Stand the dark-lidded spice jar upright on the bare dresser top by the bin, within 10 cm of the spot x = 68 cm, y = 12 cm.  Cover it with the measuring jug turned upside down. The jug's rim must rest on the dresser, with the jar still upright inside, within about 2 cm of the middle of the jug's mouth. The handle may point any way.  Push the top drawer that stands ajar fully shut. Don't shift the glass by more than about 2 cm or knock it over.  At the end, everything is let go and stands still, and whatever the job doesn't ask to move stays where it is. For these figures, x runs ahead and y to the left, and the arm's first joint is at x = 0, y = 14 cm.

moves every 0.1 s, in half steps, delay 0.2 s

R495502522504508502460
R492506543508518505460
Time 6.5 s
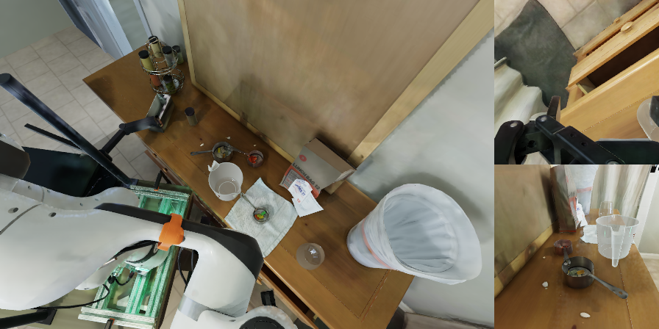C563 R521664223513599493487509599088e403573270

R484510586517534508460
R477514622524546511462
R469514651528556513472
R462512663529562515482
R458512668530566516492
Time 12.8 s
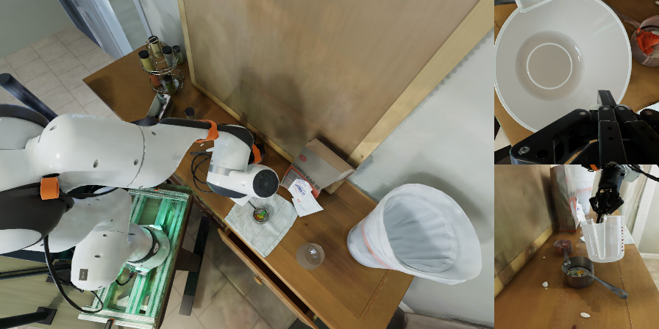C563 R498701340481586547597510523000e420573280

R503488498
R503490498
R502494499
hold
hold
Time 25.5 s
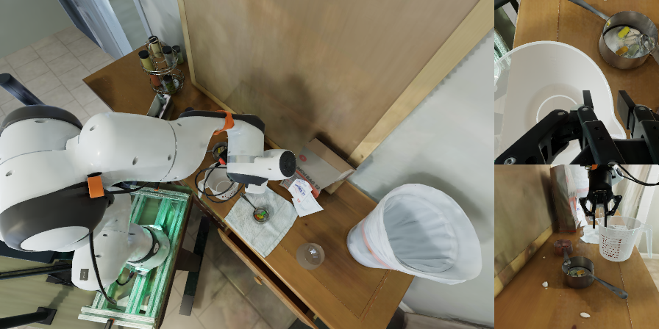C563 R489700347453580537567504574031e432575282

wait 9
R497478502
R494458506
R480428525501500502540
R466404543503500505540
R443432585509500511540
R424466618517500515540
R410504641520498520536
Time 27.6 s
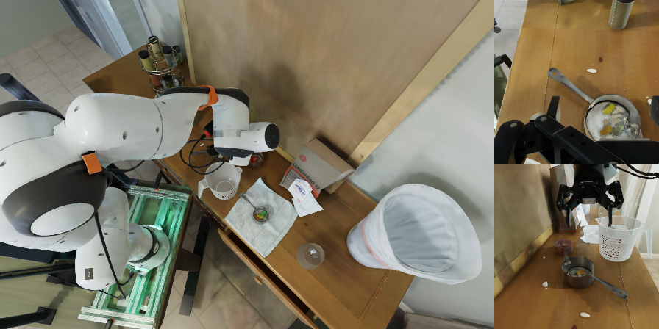C563 R469693376443569544564504577088e431576287

R434542652526502521500
R438540647526502521500
R453534626524502518500
R464530607520502516500
R485522572515502509500
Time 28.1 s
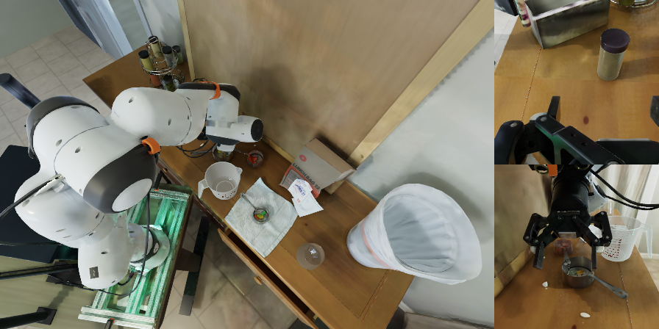C563 R454700400435556551562502578088e443582294

R499512546512504507500
R507506529509504503500
R509502521508506502500
R508500519507504500500
R505502516506504501500
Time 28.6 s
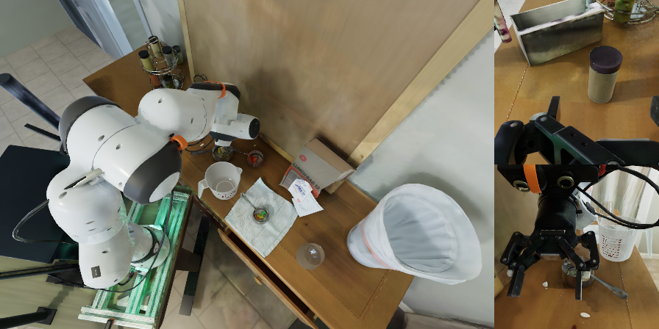C563 R451702407432552552562502579088e450586298

R504502514
R501504509
R500504507
R499502503
hold
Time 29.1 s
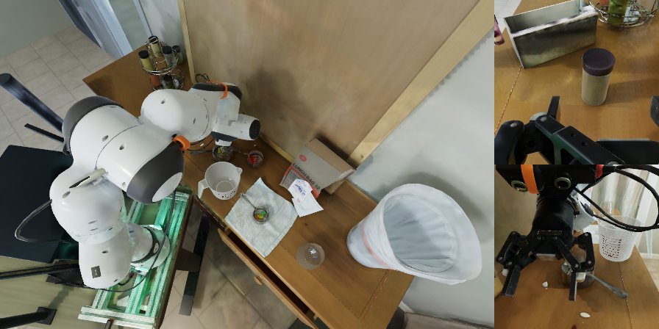C563 R452702409433550555563500577088e451587299

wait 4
R487508509
R474518519
R456532535
R444542543
R453538538
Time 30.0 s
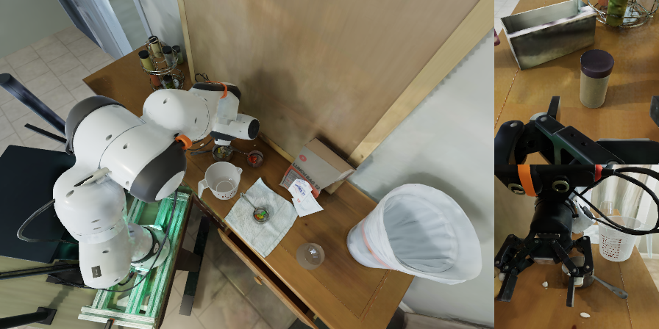C563 R449704411433550555563500577088e452588300

R459536536
R471532533
R476528530
R480524527
R485518521
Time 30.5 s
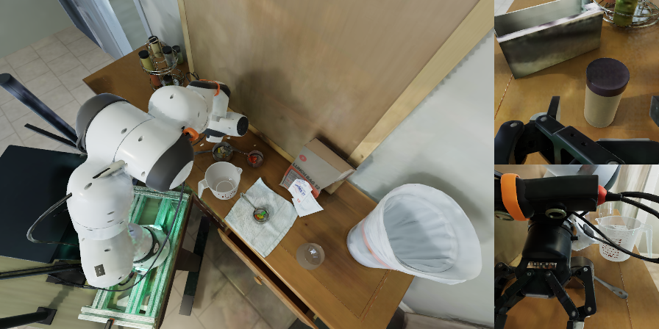C563 R441710417433551554563500578088e453592305

R488514518
R489512516
R488510515
R488510515
R488512515
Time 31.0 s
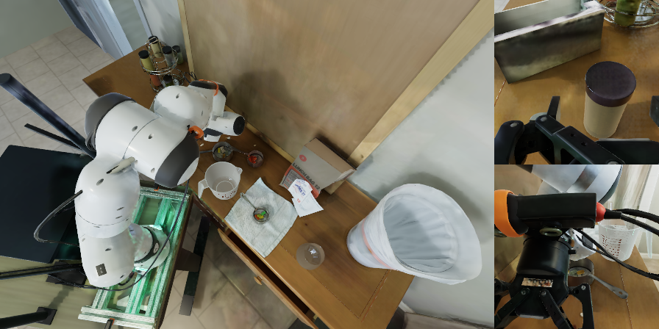C563 R438713420433551554563500578088e455594308

R488512515
R493510512
R497506509
R502504506
R502502503
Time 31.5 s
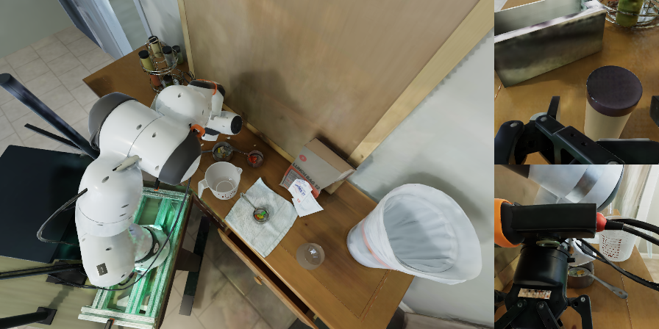C563 R435714422433551554563500578088e455595309

hold
hold
hold
R501502502502500499460
R501500502500500500460
R500500500500500500460
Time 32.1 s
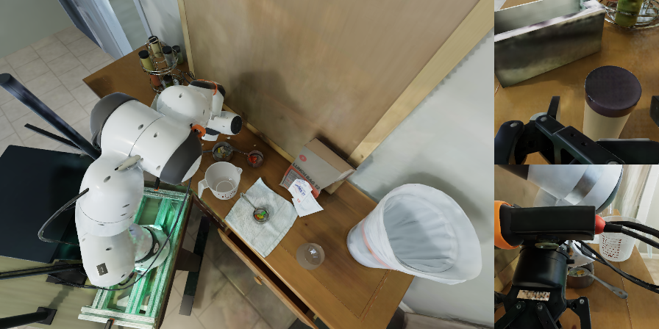C563 R436715422433550555563500578085e456596310

R500500500500500500460
R500500500500500500460
R500500500500500500460
R500500500500500500460
R500500500500500500460
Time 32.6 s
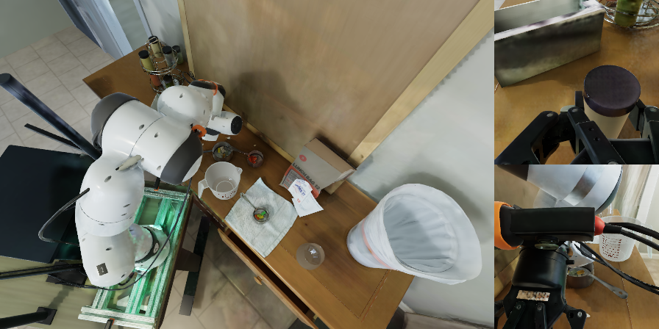C563 R436715423433550555563500577042e456596310

R500500500500500500460
R500500500500500500460
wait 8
R509478492
R517456482500504500490
R537412464500506500490
R551370446500508500490
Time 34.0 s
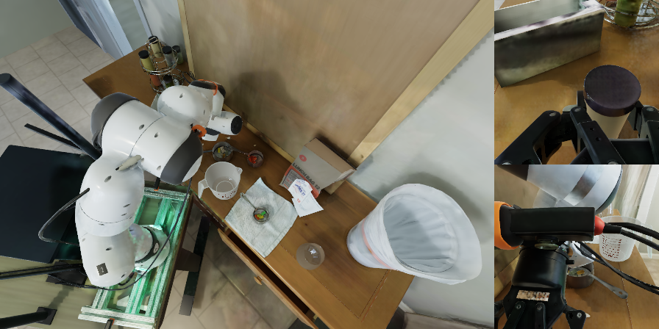C563 R436714423433550555563499577042e454594308

R562336422498510501490
R564320404496512500490
R569328382493516500490
R571344366490522499490
R578376347490530499490
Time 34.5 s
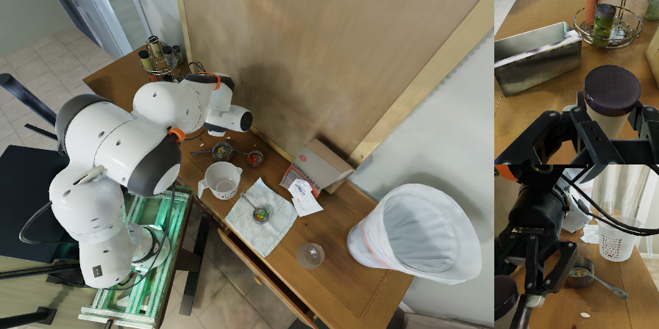C563 R450690417437547561568497573042e444584298

R585402333491536501490
R590436323492542503490
R592458319493548504490
R592474322494550506490
R589480325496552505490
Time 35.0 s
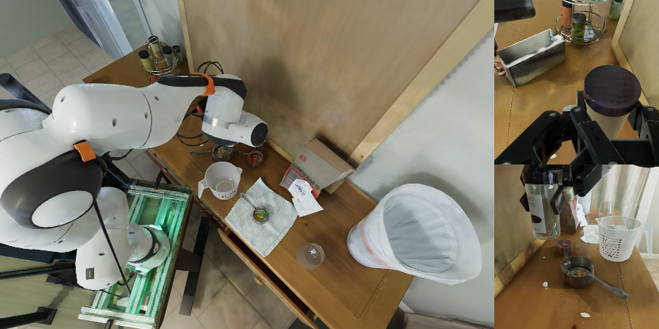C563 R471673392452550572582496557042e423574285

R589480328497550507490
R589478333499550506490
R589478335500550507490
R588480338502550506490
R588482338500548507490
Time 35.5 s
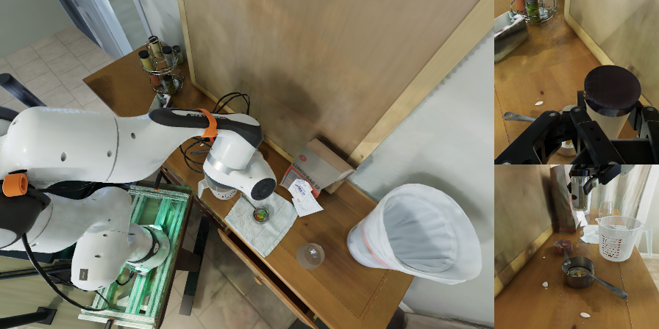C563 R494672362478551583596497527042e413573280

R589484340500548507490
R590488341500546507490
R592492340498546508490
R596496343497546507490
R601498344497544507490
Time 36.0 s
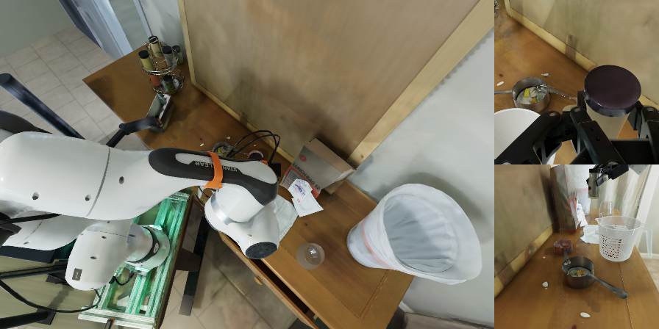C563 R516669332505549587600497496042e412573276

R607500345498544508490
R612502346500544507490
R617504346501542509490
R621504348503542508490
R625504347504544507490
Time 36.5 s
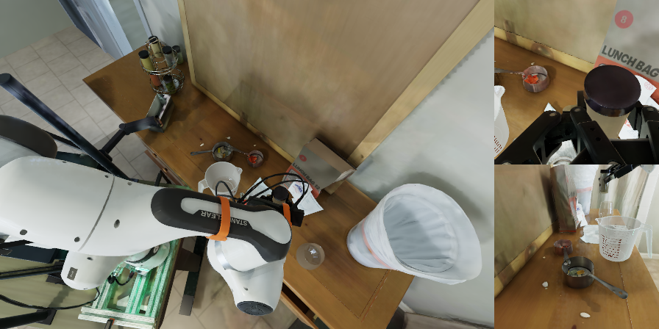C563 R535670303530550581594496467042e417573273

R628504348504544507490
R628506348504544507490
R628504348506544506490
R629504345506544506490
R630504344505544504490
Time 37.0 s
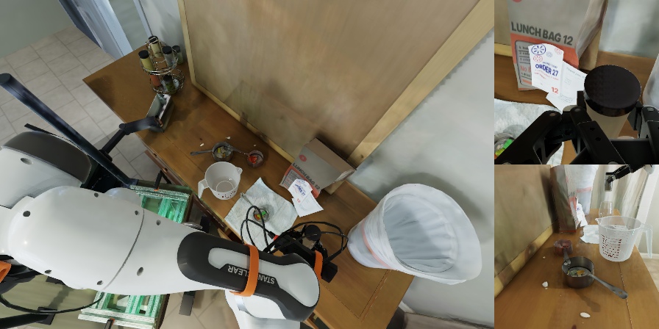C563 R557671274551551569582497442042e430575267

R629518345505542504490
R628534348507540503490
R608580373507532503490
R592620393507526503490
R566652426504516502490
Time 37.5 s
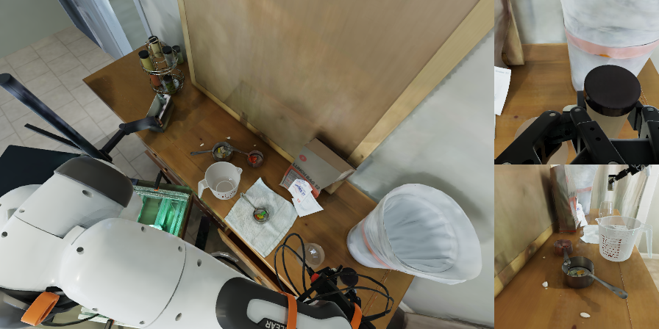C563 R578675247567550554564497423042e445582260

R550668449503508501490
R535642466
R529612472
R524558478
R521514484
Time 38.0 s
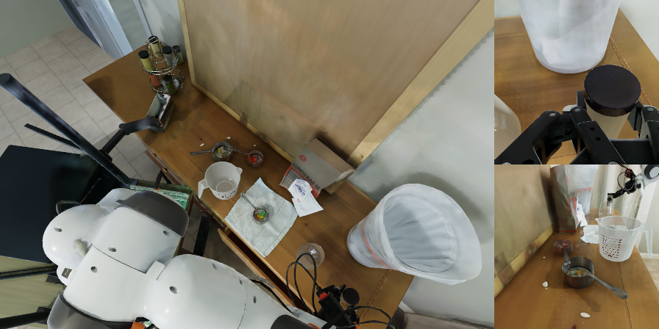C563 R585705239569552550559500419042e462593253

R516486487
R512476492
R507476493
R504480495
R502484496
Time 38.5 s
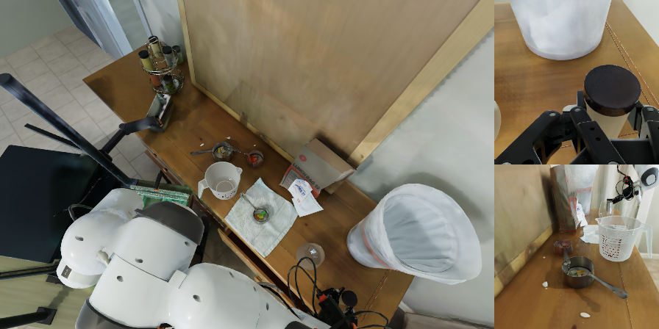C563 R587709237570552550558499419042e466598251

R499486498
R498490501
R496492505
R496494505
R496496505
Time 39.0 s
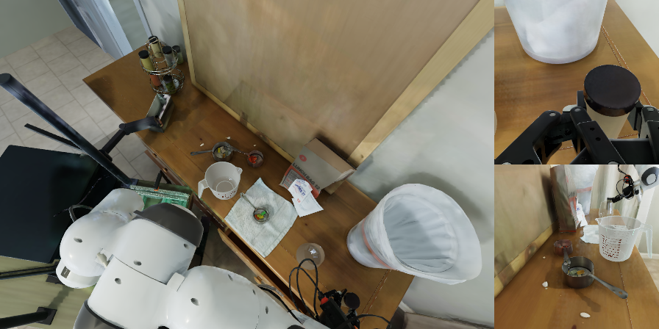C563 R588708236571550550558499419042e466598251

R495498503
R496500500
R494500502
R494502502
R494502502
R496500500
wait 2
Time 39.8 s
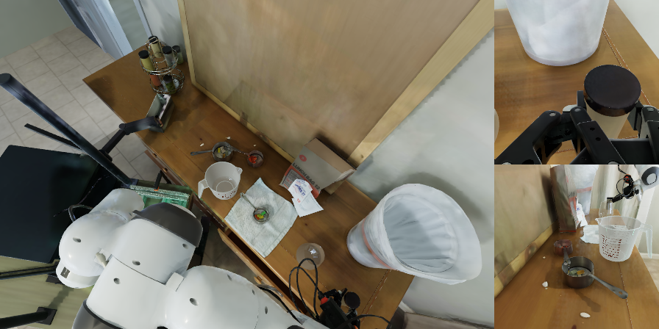C563 R587707237570550550558500419042e465597251

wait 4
R500514500
R500524500
R500530500
R503528498
R508530497
R509532496
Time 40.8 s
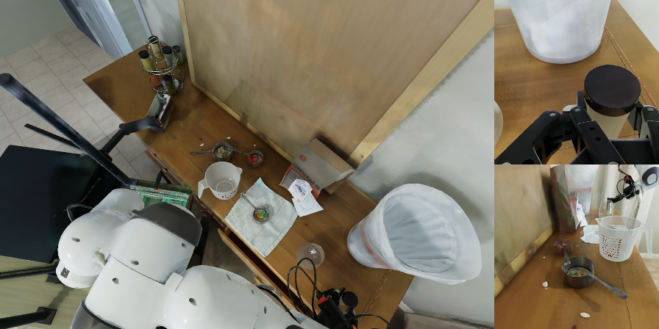C563 R586709237570550550558501419042e465597251

R509534496
R511536495
R511536495
R513530494
R514524496
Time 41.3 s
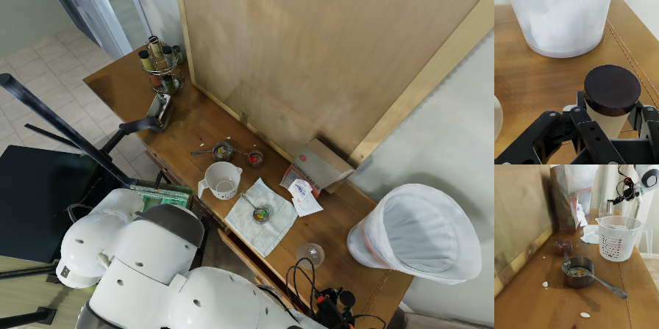C563 R585712237570551550558502418042e466598250

R516518495
R516514495
R517514494
R517512494
R516512495
